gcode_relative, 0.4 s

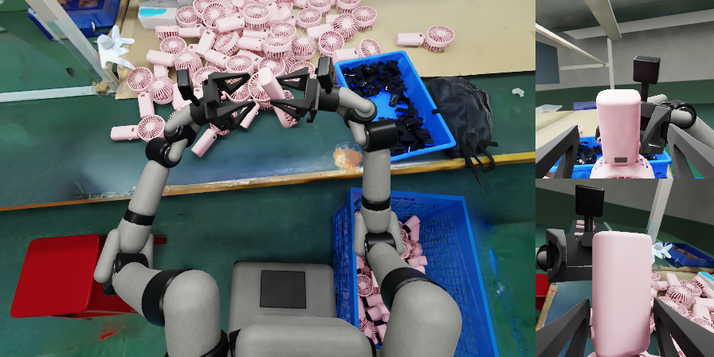R 509 44 246, 11 99 4, 97 -12 20, 50. L 492 107 267, 17 -90 41, -98 -21 -6, 69. Camera 124 47 678, 38 2 -93, 3 -100 -2

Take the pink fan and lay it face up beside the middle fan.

T1 G91 G1 X0.0 Y0.0 Z0.0 A0.0 B0.0 C0.0 S9.0
T2 G91 G1 X5.3 Y-16.2 Z7.3 A-0.2 B0.3 C-0.5 S69.8
